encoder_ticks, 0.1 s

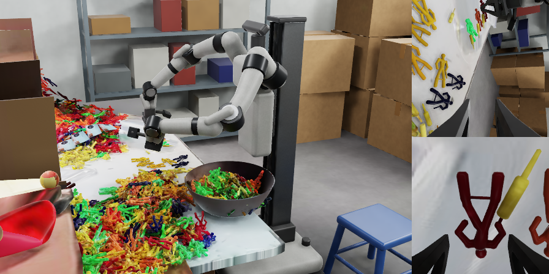R joints -56 59 -83 -54 -100 -45 10, 319 -530 42, -1 -15 -99, 7 99 -15, 53. L joints -40 24 -43 -81 78 69 -37, 402 -72 174, -31 -89 -35, -34 -24 91, 22. Camera 853 1689 836, -33 -88 -34, -93 36 0
1407,2715,1100,1439,905,1535,2165,53,1596,2320,1558,1123,2934,2833,1628,22

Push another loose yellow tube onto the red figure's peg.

1408,2715,1102,1449,895,1537,2169,55,1590,2325,1547,1123,2939,2825,1627,24
